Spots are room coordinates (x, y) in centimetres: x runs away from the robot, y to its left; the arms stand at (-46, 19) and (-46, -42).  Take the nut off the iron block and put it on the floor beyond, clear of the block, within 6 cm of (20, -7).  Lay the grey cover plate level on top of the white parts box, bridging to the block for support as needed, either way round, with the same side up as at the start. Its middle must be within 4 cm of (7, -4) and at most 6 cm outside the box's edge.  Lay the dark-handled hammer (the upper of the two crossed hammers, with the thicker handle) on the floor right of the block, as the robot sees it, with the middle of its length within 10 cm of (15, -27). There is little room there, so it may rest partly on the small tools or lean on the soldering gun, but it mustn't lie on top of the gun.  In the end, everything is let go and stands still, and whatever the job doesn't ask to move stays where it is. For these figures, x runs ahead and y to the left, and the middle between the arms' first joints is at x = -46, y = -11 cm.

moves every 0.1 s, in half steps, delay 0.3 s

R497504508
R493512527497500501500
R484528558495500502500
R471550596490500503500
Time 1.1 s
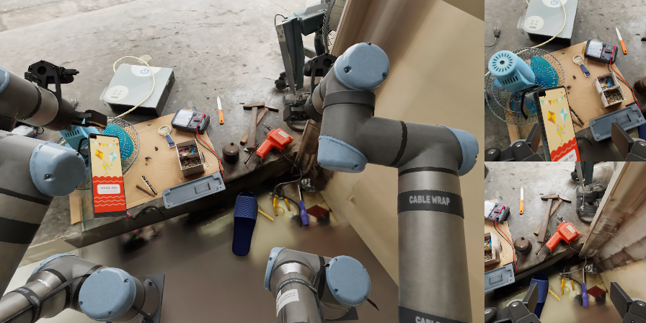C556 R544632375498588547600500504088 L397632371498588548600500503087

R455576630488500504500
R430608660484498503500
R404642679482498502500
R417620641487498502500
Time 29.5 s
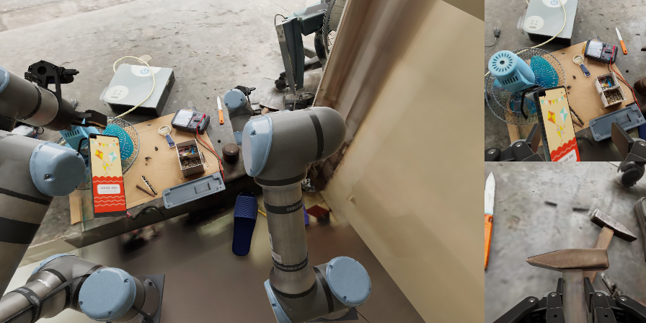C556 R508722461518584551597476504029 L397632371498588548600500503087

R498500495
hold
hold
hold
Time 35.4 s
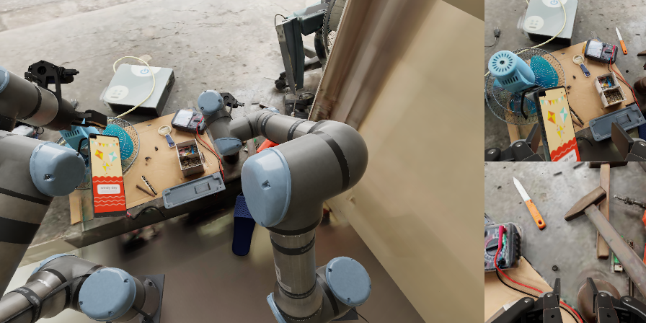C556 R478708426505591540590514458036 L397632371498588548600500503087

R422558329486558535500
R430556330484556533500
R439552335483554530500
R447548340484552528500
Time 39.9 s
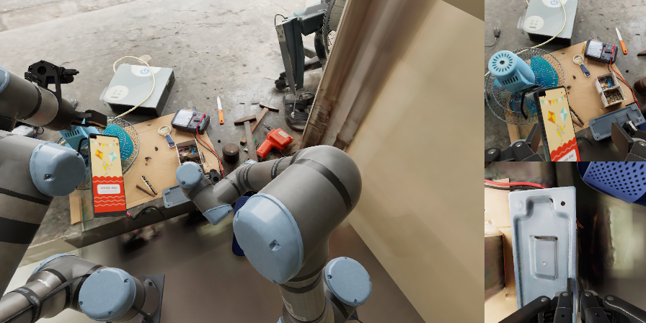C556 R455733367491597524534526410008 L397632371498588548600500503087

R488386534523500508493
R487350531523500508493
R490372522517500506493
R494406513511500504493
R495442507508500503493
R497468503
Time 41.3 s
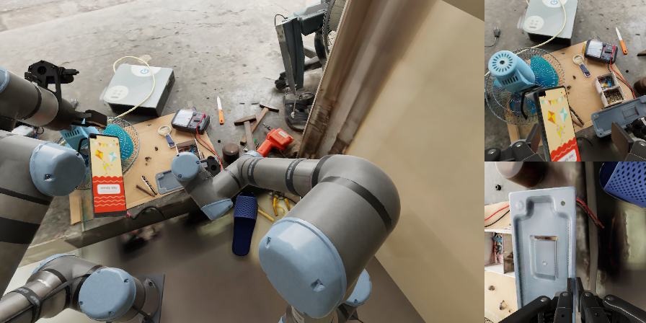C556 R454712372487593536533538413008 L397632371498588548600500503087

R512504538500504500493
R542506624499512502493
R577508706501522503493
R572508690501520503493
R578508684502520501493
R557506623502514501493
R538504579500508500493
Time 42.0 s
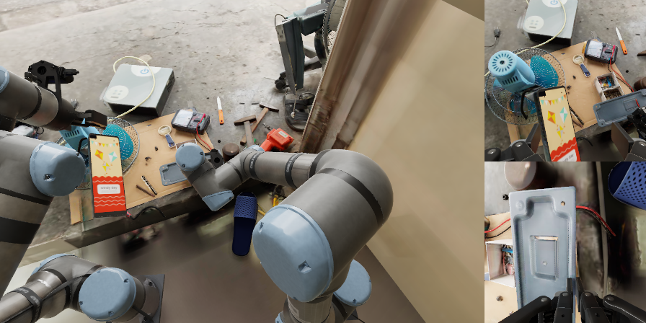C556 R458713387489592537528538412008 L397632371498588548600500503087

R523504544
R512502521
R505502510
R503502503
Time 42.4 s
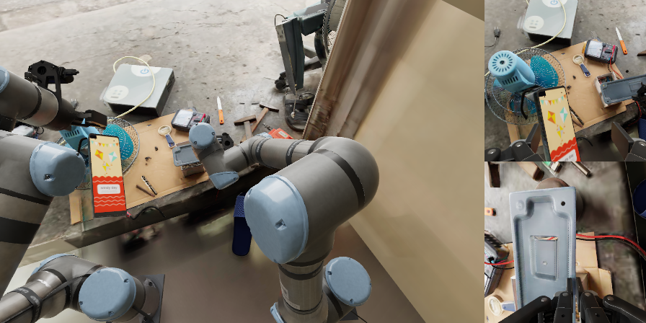C556 R465713402490592538523539411008 L397632371498588548600500503087

hold
hold
hold
hold
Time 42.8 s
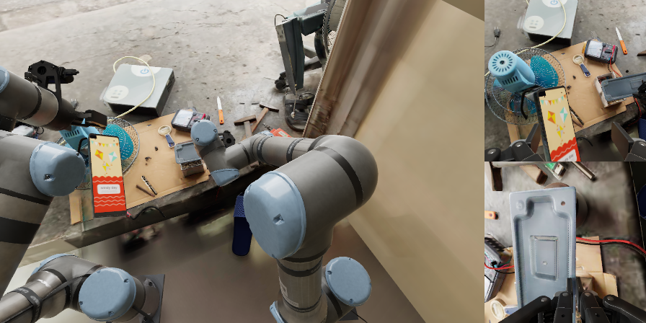C556 R466713403491592537522539411008 L397632371498588548600500503087

hold
R500512500
R499524497
R498530499
R501530498
R501524498
R501518498
R501512498
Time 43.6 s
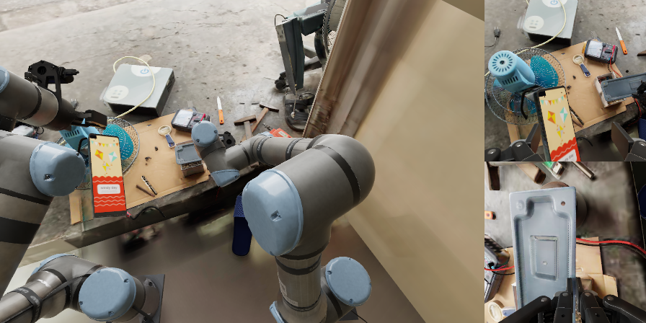C556 R466716403491592537523538410008 L397632371498588548600500503087

R500508500502500501521
R500504500502500501521
R500502500502500501521
R501502498500500500521
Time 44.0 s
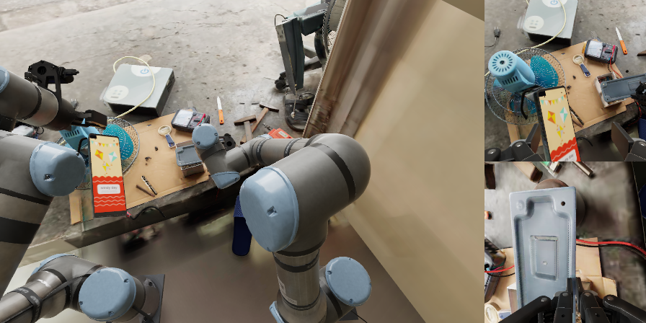C556 R466718403491592537523539411008 L397632371498588548600500503087

R501502498500500500514
hold
hold
hold
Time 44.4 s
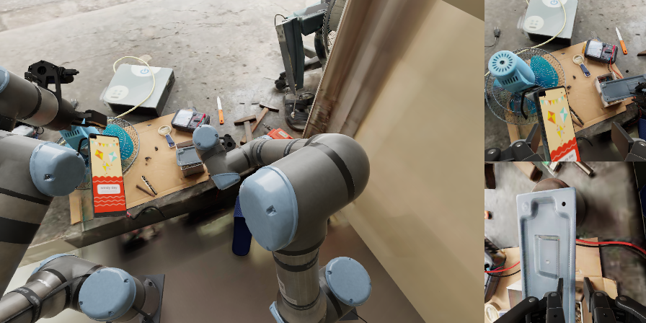C556 R466718403490592538522539411029 L397632371498588548600500503087

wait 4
R503462486
R506426470
R514390452500500500512
R522370438500500500512
R529360428500500500512
R533356423500500500512
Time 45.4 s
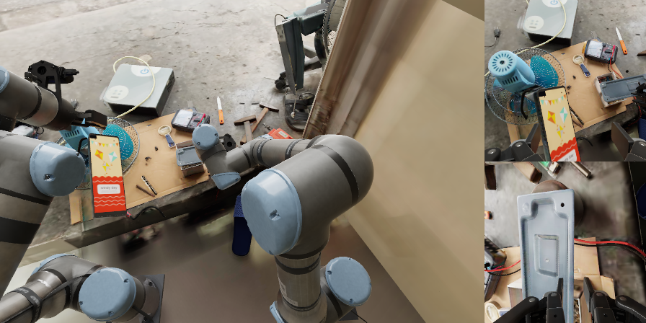C556 R466714401490592538523539411029 L397632371498588548600500503087

R525390439502500501505
R519424458
R511456474
R506478487
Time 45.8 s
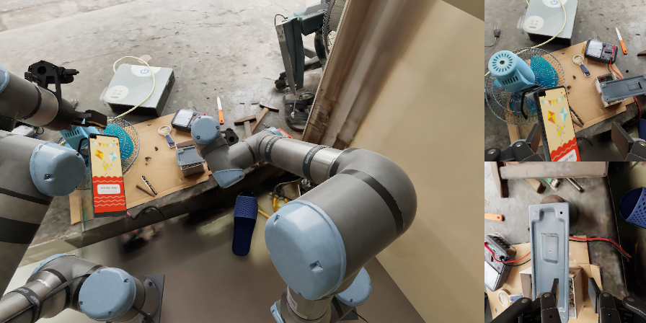C556 R469697392490592537523539411040 L397632371498588548600500503087

R503488492
R501494496
R501496498
hold
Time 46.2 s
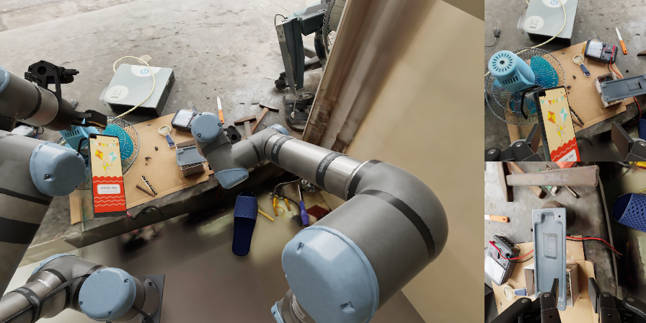C556 R471692389490592538523539411041 L397632371498588548600500503087

hold
hold
hold
hold
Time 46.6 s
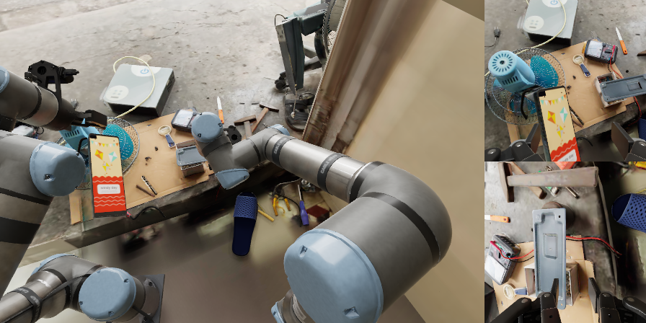C556 R471691389490592538522540411041 L397632371498588548600500503087

hold
hold
hold
hold
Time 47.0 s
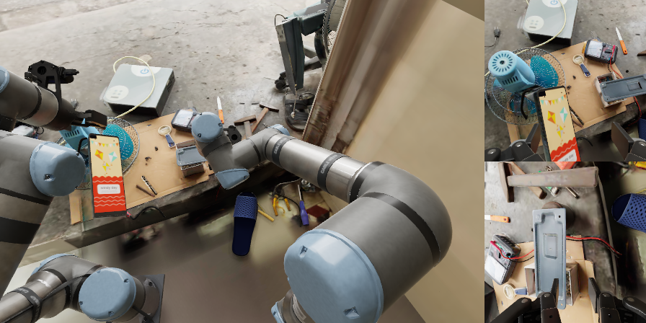C556 R471691389490592538522540411041 L397632371498588548600500503087

hold
hold
hold
hold
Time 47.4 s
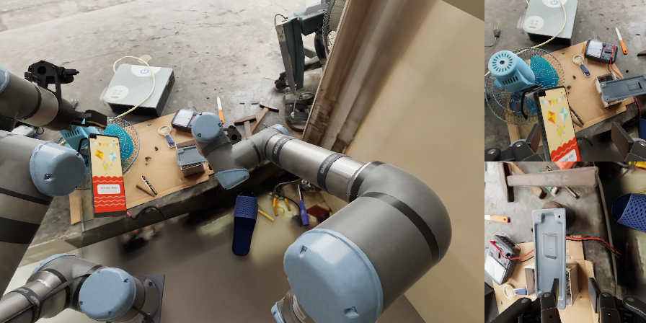C556 R471692389490592538522539411041 L397632371498588548600500503087

hold
hold
hold
hold
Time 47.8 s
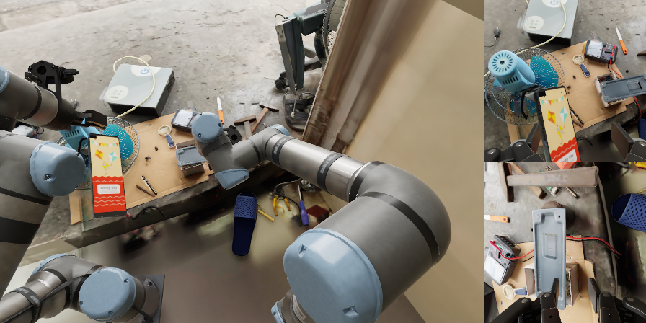C556 R471692389490592538522539411041 L397632371498588548600500503087

done
